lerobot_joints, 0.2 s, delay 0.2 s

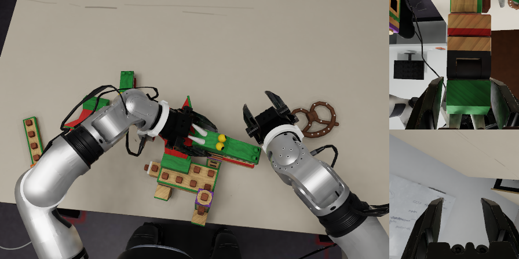R joints -111 -79 68 -10 -78 -57 15, 363 -121 281, 78 29 -55, -53 77 -35, 40. L joints -119 49 -104 18 92 -11 61, 293 -42 232, -15 -84 -52, 99 -17 -1, 45. Camera 99 -30 919, 30 3 -95, 9 -100 0
{"right_j1.pos": -111.4, "right_j2.pos": -78.8, "right_j3.pos": 68.1, "right_j4.pos": -10.1, "right_j5.pos": -78.3, "right_j6.pos": -57.2, "right_j7.pos": 14.9, "right_grip.pos": 49, "left_j1.pos": -119.5, "left_j2.pos": 49.0, "left_j3.pos": -103.8, "left_j4.pos": 18.0, "left_j5.pos": 91.9, "left_j6.pos": -11.1, "left_j7.pos": 60.7, "left_grip.pos": 55}

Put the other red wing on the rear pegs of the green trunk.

{"right_j1.pos": -111.4, "right_j2.pos": -78.8, "right_j3.pos": 68.1, "right_j4.pos": -10.1, "right_j5.pos": -78.3, "right_j6.pos": -57.2, "right_j7.pos": 14.9, "right_grip.pos": 48, "left_j1.pos": -121.8, "left_j2.pos": 48.5, "left_j3.pos": -103.1, "left_j4.pos": 20.1, "left_j5.pos": 91.3, "left_j6.pos": -12.9, "left_j7.pos": 63.2, "left_grip.pos": 56}
